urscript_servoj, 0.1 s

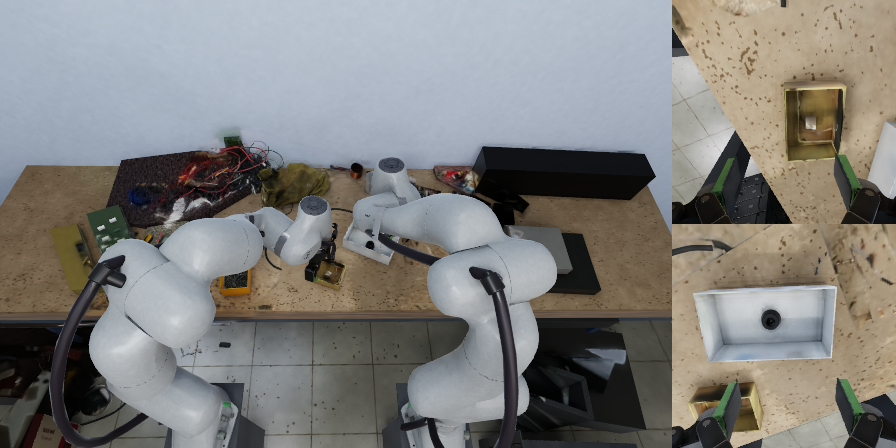R joints 0 11 15 -127 -4 137 43, 525 -186 148, 0 0 -100, -41 -91 0, 87. L joints -24 8 -14 -133 2 142 -109, 406 10 131, 0 0 -100, 94 -35 0, 88. Camera -153 -31 1262, 54 -1 -84, 0 -100 1
servoj([0.0085, 0.1853, 0.2609, -2.2191, -0.0681, 2.3852, 0.7579]) # right
rq_move(1) # right
servoj([-0.4236, 0.1446, -0.2415, -2.3299, 0.0375, 2.4720, -1.8944]) # left
rq_move(0) # left

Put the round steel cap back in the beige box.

servoj([0.0043, 0.1748, 0.2648, -2.2269, -0.0578, 2.3834, 0.7464]) # right
rq_move(0) # right
servoj([-0.4242, 0.1467, -0.2409, -2.3279, 0.0397, 2.4740, -1.8975]) # left
